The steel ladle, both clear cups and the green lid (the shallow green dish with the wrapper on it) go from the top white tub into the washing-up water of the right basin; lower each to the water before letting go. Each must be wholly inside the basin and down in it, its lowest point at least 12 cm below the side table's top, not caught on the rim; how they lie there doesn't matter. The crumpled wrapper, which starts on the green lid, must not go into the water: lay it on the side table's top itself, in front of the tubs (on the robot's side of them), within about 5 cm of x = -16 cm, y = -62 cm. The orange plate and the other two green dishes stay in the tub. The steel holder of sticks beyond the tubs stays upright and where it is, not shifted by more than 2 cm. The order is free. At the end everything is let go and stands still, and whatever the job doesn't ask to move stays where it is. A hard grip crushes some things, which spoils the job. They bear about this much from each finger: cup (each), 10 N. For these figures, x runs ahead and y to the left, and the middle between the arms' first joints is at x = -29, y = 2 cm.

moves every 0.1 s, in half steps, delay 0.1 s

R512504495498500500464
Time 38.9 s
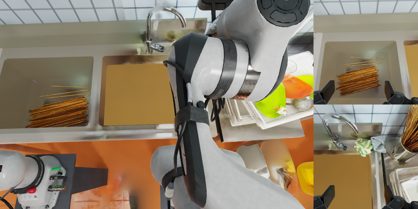C570 R540622343500588548600499502090e525579193 L359626337499589545600501501090e378580189

R523508490494500499464
R558520476486498497464
R589532465479496496480
R620540456473496495495
R638542452467496493500
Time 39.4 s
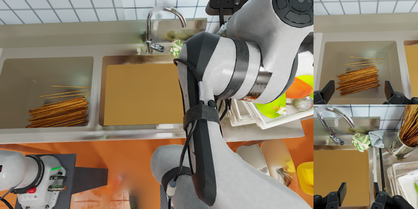C570 R549627338499591542600500503054e524578195 L359626337499589545600501501090e378580189

R644540451465496494500
R648538453463496492500
R648538455461494492500
R648542455459494492500
R648544455457494492500
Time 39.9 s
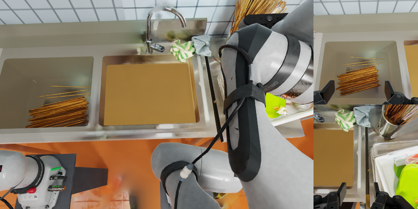C570 R574636327501597524600498505054e525570203 L359626337499589545600501501090e378580189

R650548453455494493500
R648550453455494493500
R648554453457494492500
R646558451459494492500
R646562451461494492500
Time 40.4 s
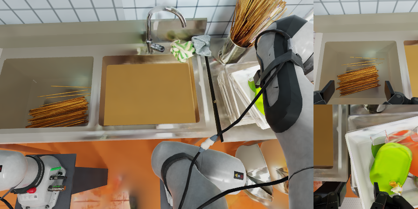C570 R598647318503600501600497508054e530560220 L359626337499589545600501501090e378580189

R636564454465494494500
R631564461467494493500
R606550471473496493500
R583536482477496492500
R556516492483496494500
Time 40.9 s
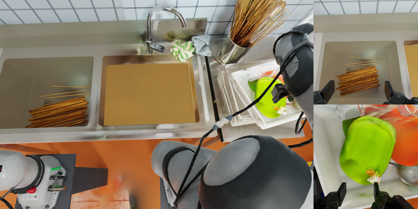C570 R617659310504599484600497509054e536554237 L359626337499589545600501501090e378580189

R536502496489494495500
R526492499493494495500
R522490498497494494500
R520488498498496496500
R518490498498496496500
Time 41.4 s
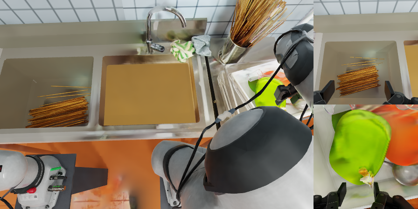C570 R620661310505598481599496510054e537554243 L359626337499589545600501501090e378580189

R514492499
R510496497
R506500497
hold
hold
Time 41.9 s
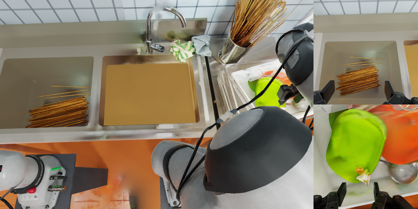C570 R622659310507598481599495511054e537553243 L359626337499589545600501501090e378580189

hold
hold
hold
hold
hold
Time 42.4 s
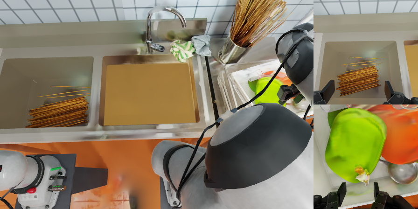C570 R622660310507598480599495511054e538553244 L359626337499589545600501501090e378580189

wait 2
R498508498
R498520498
R499544494500498500500
R501562492502496500500
R501560492
R499560490
R499552490
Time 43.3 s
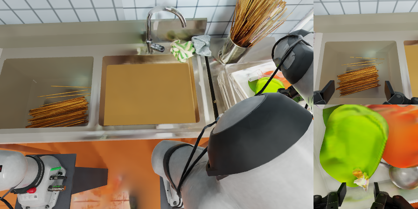C570 R623667309507598479599495513054e539553247 L359626337499589545600501501090e378580189

R497540492
R497536492
R495534494
R495534494
R495532494
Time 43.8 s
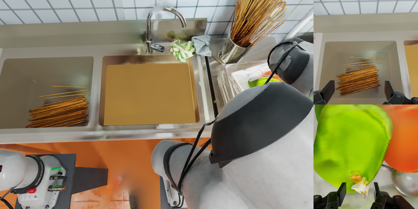C570 R623672308507597479599495513054e540553250 L359626337499589545600501501090e378580189

R495532494
R495532494
R495532492
R495526494
R493520495504498500460
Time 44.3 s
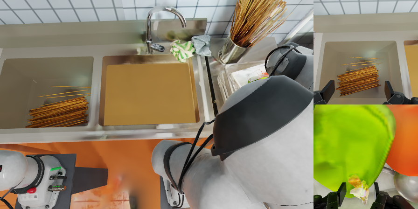C570 R624675307507597479599495513054e540553251 L359626337499589545600501501090e378580189

R494514497504498500460
R492512499504500500460
R492512499504500500461
R492512499504500500464
R492510499504500500465
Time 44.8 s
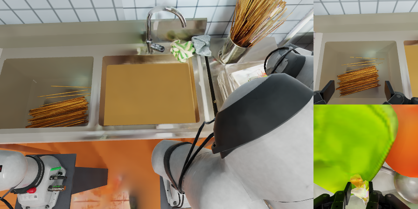C570 R624676307508598479599495513035e540553252 L359626337499589545600501501090e378580189

R494508497502500500466
R492506497
R492506497
R492506497
R492504497
R492504497
R492504497
R492504497
R492504497
R492504497
R492504497
R492504497
R492504497
R494490503
R499476506
R494438517
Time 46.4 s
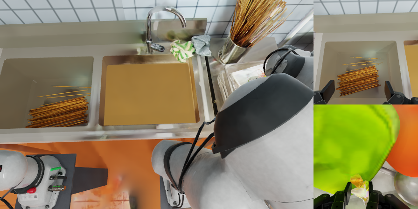C570 R624677307508598480599495513035e540553251 L359626337499589545600501501090e378580189

R491402525
R485364530
R479340530
R474356501514502503490
R471382469526502503490
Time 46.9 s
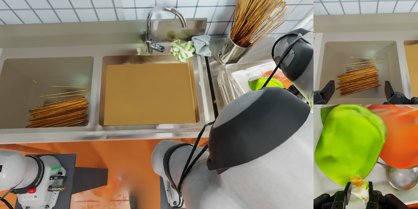C570 R624659310509597479599494515034e537554244 L359626337499589545600501501090e378580189

R467422435535502506490
R465452411541500508490
R460474406541498508490
R458486408543498506490
R459490416545496503490
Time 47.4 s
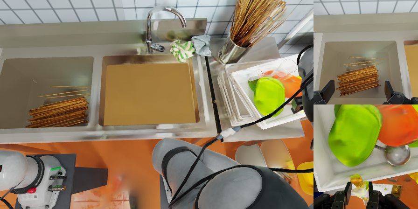C570 R622651295504600498599496511034e529559223 L359626337499589545600501501090e378580189

R462490427542496502490
R465502431546496501490
R467512435550496501490
R471510457542496500490
R473528469544498501490
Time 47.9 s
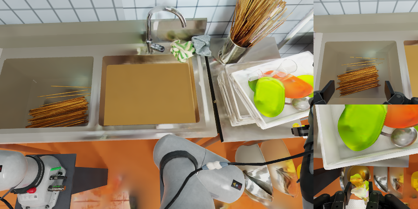C570 R619655279501597522599496510034e518571203 L359626337499589545600501501090e378580189

R476542478546498501490
R481534490538498500490
R482546498538498500490
R485552508538498500490
R487556511538498500490
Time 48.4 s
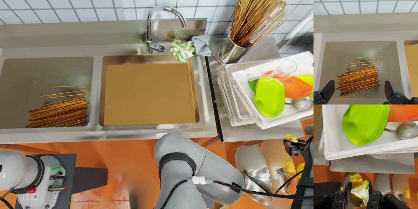C570 R618667274500590543599496510034e513581194 L359626337499589545600501501090e378580189

R489564513538498502490
R492566519540498502490
R494566523540498502490
R495566531542498502490
R496566537545498503490e531602432
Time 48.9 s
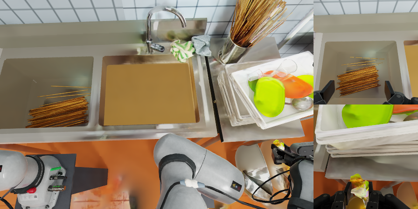C570 R616684273498579561600496509034e516589187 L359626337499589545600501501090e378580189

R498558538542498502490e530608435
R499554546538498502490
R501552548532500501490
R503552552522500500490
R503554552514500501490
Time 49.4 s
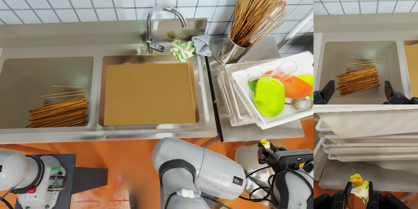C570 R613700279497567574600496508034e523600180 L359626337499589545600501501090e378580189

R502552556508498501490
R500548556506498499490
R503534546
R500528540
R501524532
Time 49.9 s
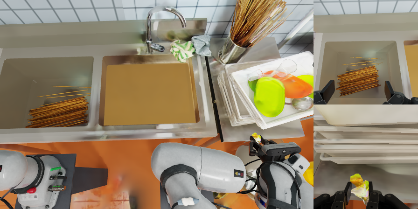C570 R611710288496565576599494510034e534605178 L359626337499589545600501501090e378580189

R501522528
R501520526
R502516524
R504508520502504504490
R506506518502504504490
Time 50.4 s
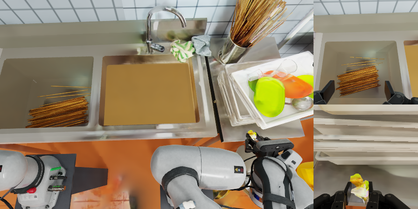C570 R610714291496565576599494510034e540606178 L359626337499589545600501501090e378580189

R506506518502504504490e511528493
R504508520503504506490e513530493
R504510522505504506490
R506506521505504506490
R510502519505504506490
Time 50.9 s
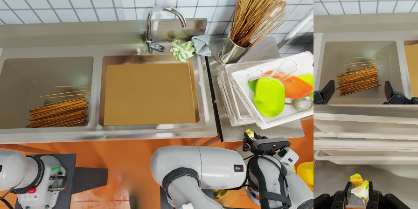C570 R608717292496566575599493511034e542607178 L359626337499589545600501501090e378580189

R512498515505504506490
R513496513505506506490
R515496511505506506490
R515496511504506504490
R513498509504504504490
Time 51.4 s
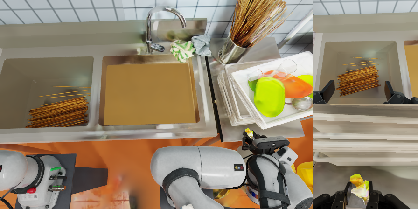C570 R609717293496565576599494510034e543608178 L359626337499589545600501501090e378580189

R511498507
R506500503
hold
hold
R494502497
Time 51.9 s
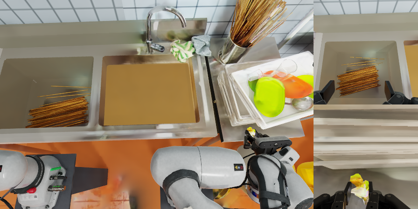C570 R611716295497563578600495508034e543611177 L359626337499589545600501501090e378580189

R496502496
R496502496
R498500496
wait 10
R498500496
R498502496
R500500498500500500526
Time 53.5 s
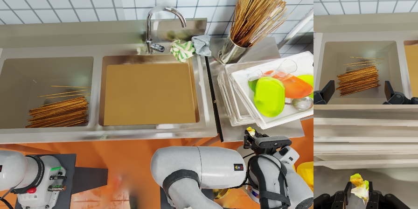C570 R610716295496563577600495508034e543611177 L359626337499589545600501501090e378580189

R500500500500500500526
R503490492500500500526
R505480485500500500521
R512452463500500500507
R517430446
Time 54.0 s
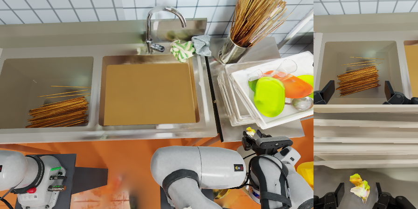C570 R611714293496564577599495510060e539610177 L359626337499589545600501501090e378580189

R521404430
R524386423504504502500
R521372433502506502500
R519362446500506500500
R513354473494508501500
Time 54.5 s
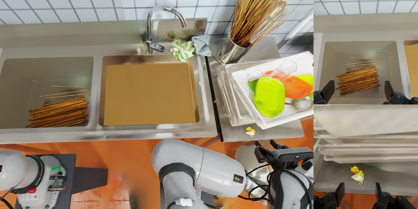C570 R615695277497568574600495508060e521604178 L359626337499589545600501501090e378580189

R507348493488510501500e427462530
R501346510484512502500e439460532
R494346521482514502500
R496350539482516502500
R499354550480516502500
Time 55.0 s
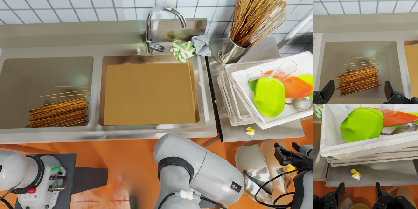C570 R617667274503579561600496501060e509595184 L359626337499589545600501501090e378580189

R511378583478516502468
R521402606476516502468
R533438629474516505468
R545466646475514507483
R556488657474512505500
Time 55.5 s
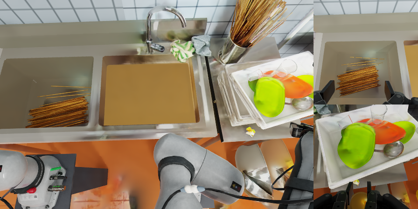C570 R617650291509589545599495489028e514582194 L359626337499589545600501501090e378580189

R562498658474512505500
R566500658474514503500
R568496656474514503500
R568496656474516501500
R570496658474516501500
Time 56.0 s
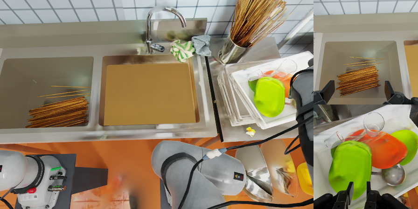C570 R624652317510596527598495483028e534562219 L359626337499589545600501501090e378580189

R571504660474516501500
R571510660474516499500
R567520648476514498500
R566524636478514498500
R559518607484512498500
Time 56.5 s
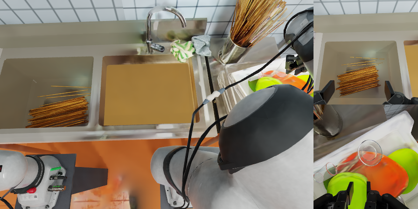C570 R630657343510599509597492475028e543554255 L359626337499589545600501501090e378580189

R552508579488508497500
R542490552
R530476533
R518468522508500501500
R514464517512500503500
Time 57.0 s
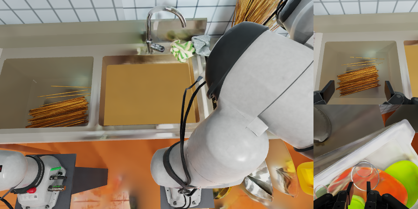C570 R635662351513599498595487473028e543557277 L359626337499589545600501501090e378580189

R512466517512500503500
R507472513510498503500
R501482510506496501500
R495492507
R490498505
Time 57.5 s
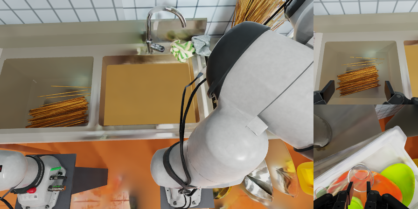C570 R637658353512599503595489472028e543557277 L359626337499589545600501501090e378580189

R492500501
R494500499
R498500496
R498500496
R498502496
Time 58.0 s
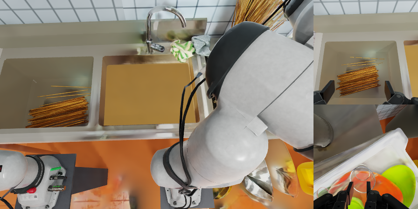C570 R637657354512599503596489472028e543557277 L359626337499589545600501501090e378580189

R498504496
R498504496
R498504496
hold
hold
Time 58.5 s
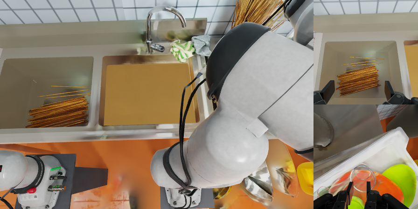C570 R636658353511599503596490472028e543557276 L359626337499589545600501501090e378580189

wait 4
R504506502
R506512501
R506516501502500500500
R508520503
R508518503
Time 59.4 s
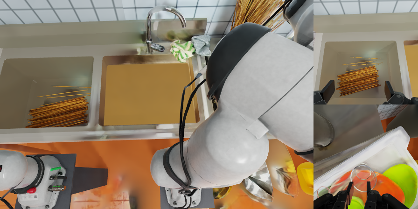C570 R636659353511599504596490473028e543557276 L359626337499589545600501501090e378580189

R510520503
R513520505500500502500
R515524505
R517528504
R517526506
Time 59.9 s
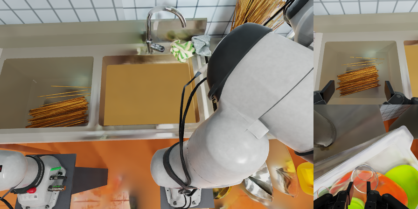C570 R636660353509599506596493473028e543557276 L359626337499589545600501501090e378580189

R517530508
R517532510
R519530508
R521532508496502496500
R521534508496502496500
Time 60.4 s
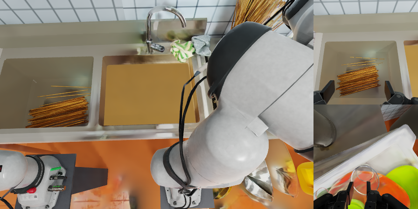C570 R636663353509599506596493473028e543557277 L359626337499589545600501501090e378580189

R519530508
R519532508
R519532508
R519528508
R519530506
